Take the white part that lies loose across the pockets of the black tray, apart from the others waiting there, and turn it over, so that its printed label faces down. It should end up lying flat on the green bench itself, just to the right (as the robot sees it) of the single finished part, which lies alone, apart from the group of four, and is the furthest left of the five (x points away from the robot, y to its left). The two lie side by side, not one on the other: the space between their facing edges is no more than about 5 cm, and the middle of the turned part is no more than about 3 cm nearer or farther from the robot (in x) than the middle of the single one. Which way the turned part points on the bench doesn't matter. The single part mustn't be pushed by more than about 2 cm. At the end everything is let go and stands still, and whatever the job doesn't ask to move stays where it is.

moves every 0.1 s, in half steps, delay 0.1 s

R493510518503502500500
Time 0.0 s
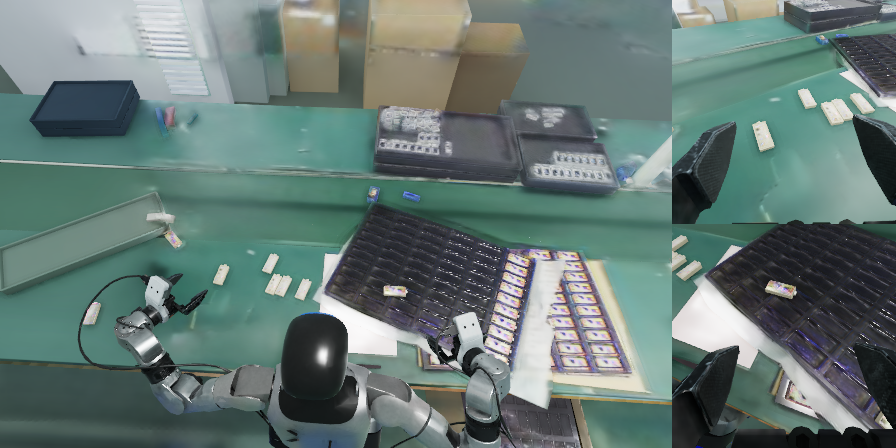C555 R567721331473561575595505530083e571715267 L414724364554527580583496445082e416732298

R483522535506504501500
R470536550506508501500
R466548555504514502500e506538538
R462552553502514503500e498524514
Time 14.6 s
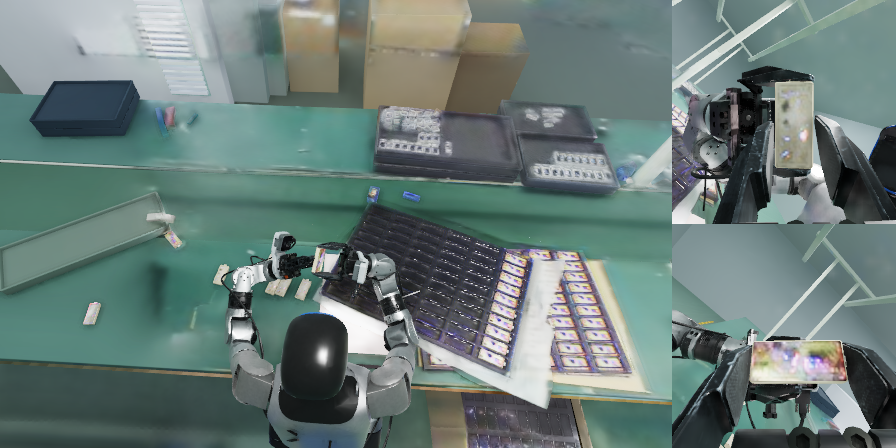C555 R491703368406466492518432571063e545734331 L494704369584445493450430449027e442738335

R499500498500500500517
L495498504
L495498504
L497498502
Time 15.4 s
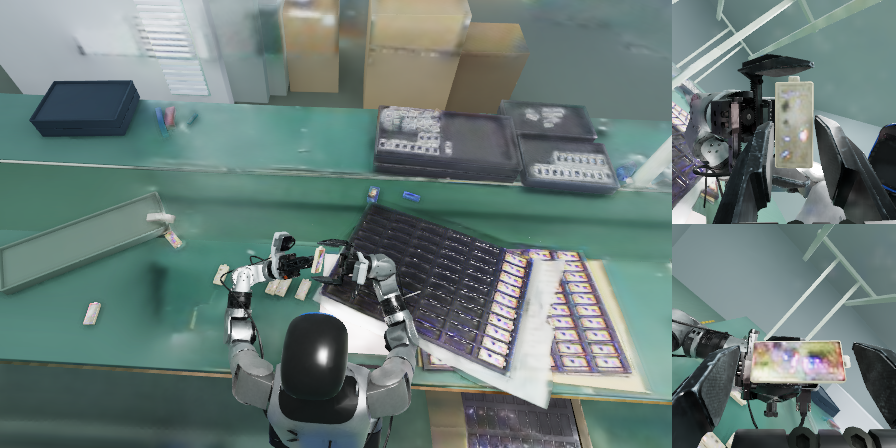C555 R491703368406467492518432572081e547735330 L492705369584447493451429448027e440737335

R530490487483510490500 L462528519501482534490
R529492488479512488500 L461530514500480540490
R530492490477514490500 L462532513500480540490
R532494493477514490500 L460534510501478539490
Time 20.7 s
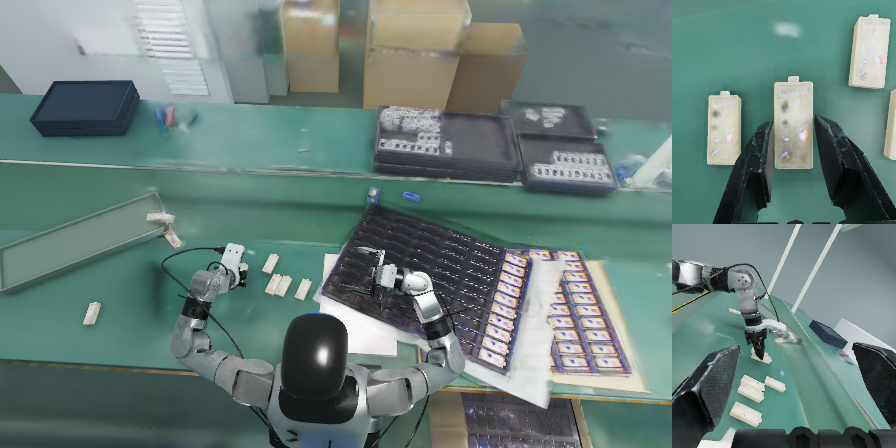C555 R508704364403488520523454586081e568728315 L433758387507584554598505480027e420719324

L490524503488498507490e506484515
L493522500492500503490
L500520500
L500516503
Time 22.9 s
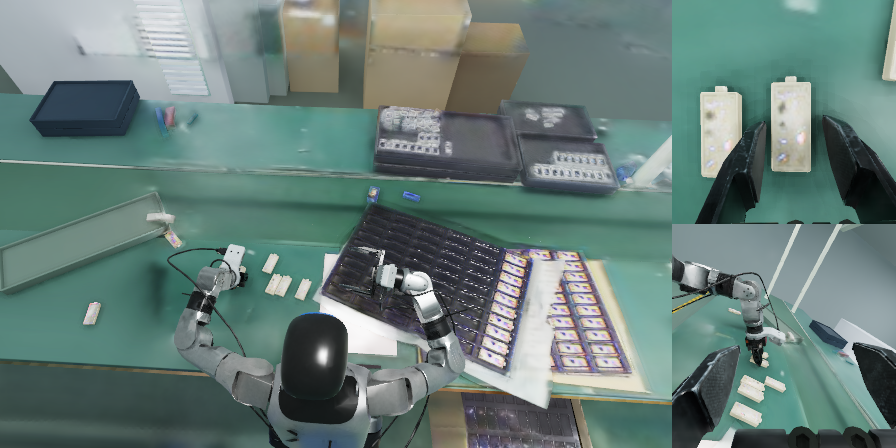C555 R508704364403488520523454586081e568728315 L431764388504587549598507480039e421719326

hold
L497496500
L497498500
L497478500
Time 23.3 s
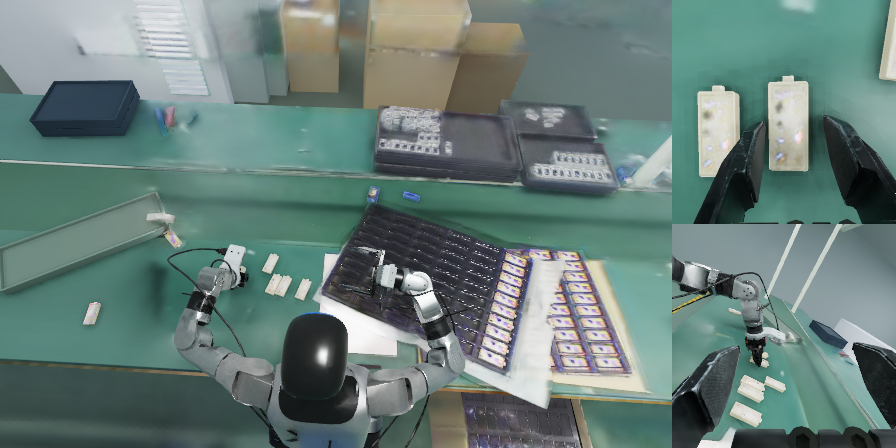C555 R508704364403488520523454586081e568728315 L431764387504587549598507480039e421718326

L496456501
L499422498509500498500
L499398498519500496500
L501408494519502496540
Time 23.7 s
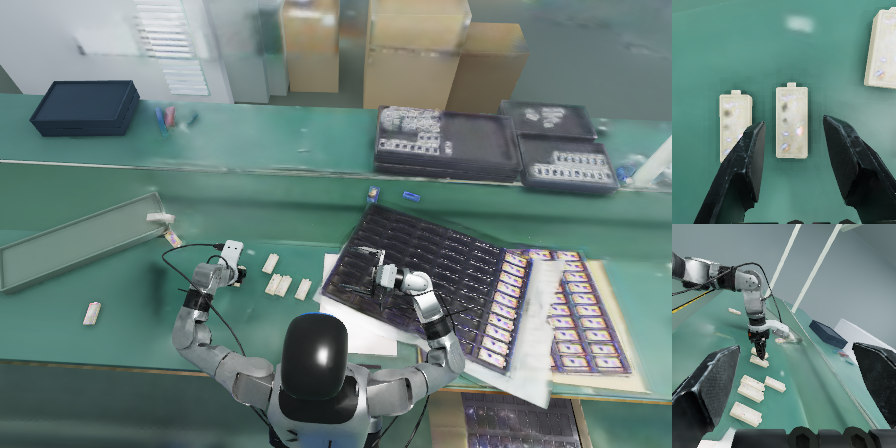C555 R508704364403488520523454586081e568728315 L430753387504585553598508481039e420715325

L508422497516504495540
L506456501509502496528e493474488
L503480500505500496508e496480491
hold
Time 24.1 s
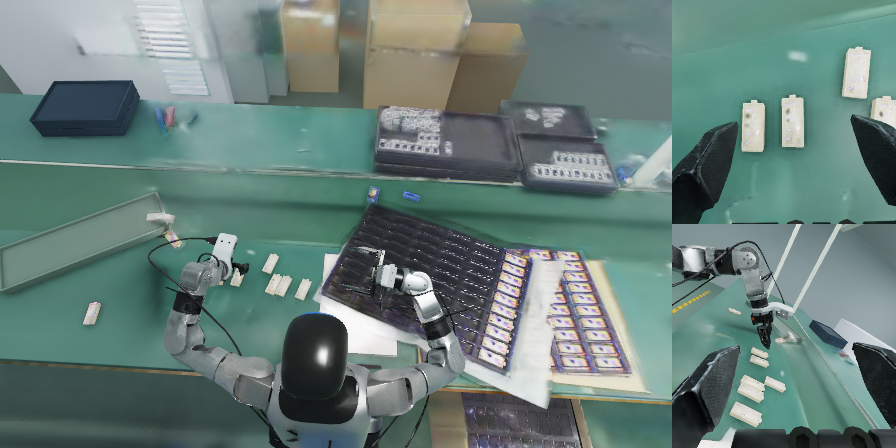C555 R508704364403488520523454586081e568728315 L430743387506580559598507480081e419710323

L503504500
hold
hold
hold
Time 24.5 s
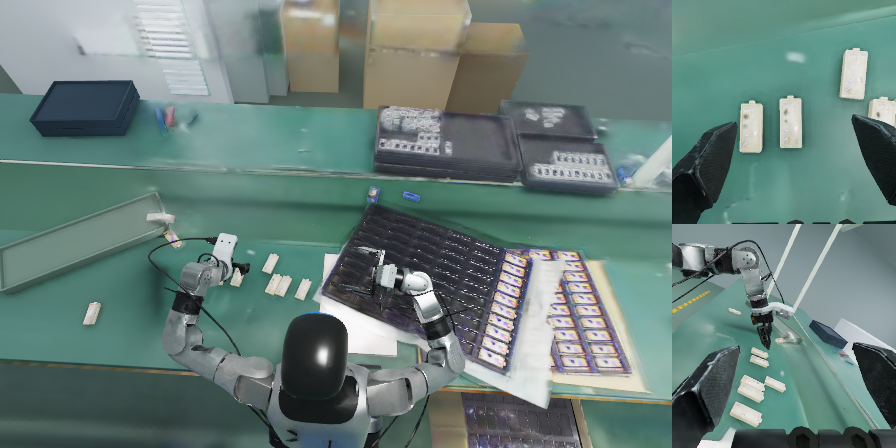C555 R508704364403488520523454586081e568728315 L431743387507580559598506480081e418710322

hold
hold
hold
hold
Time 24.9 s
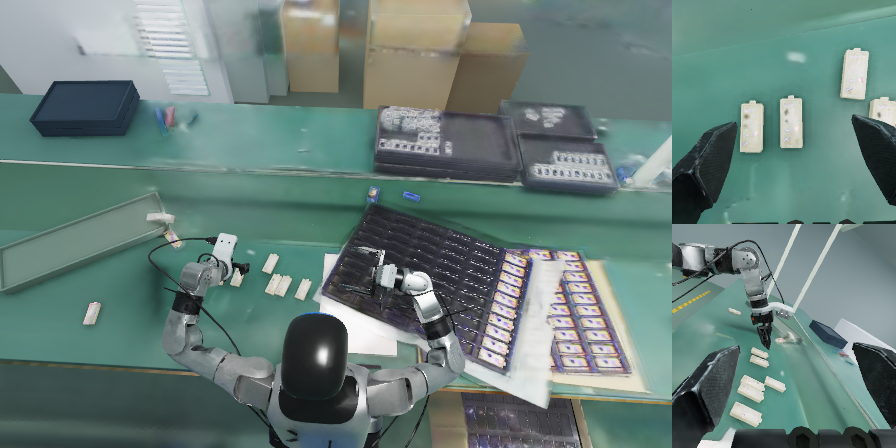C555 R508704364403488520523454586081e568728315 L431743387507580559598506480081e418710322

hold
hold
hold
hold
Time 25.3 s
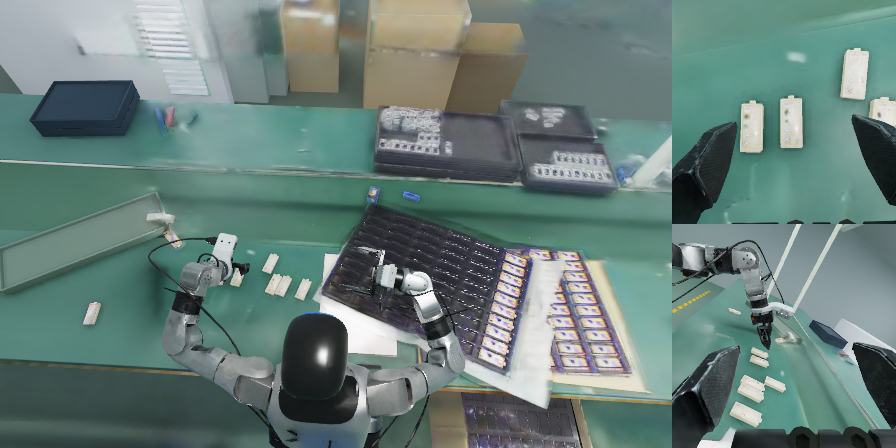C555 R508704364403488520523454586081e568728315 L431743387507580559598506480081e418710322

hold
hold
hold
hold
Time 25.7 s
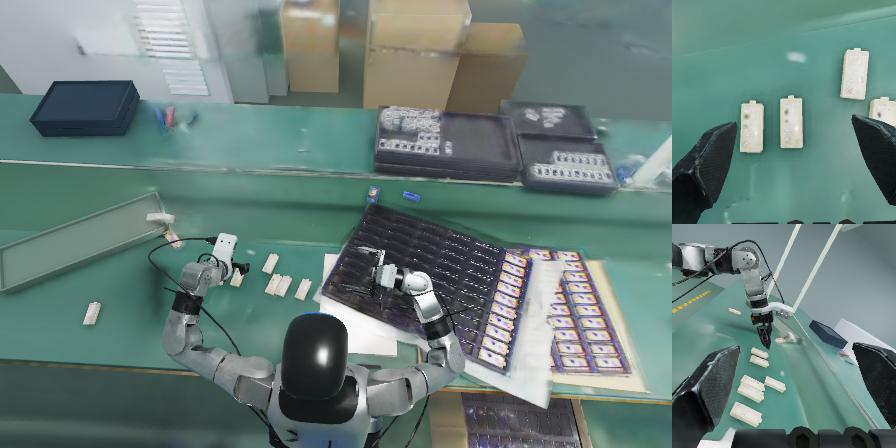C555 R508704364403488520523454586081e568728315 L431743387507580559598506480081e418710322

done
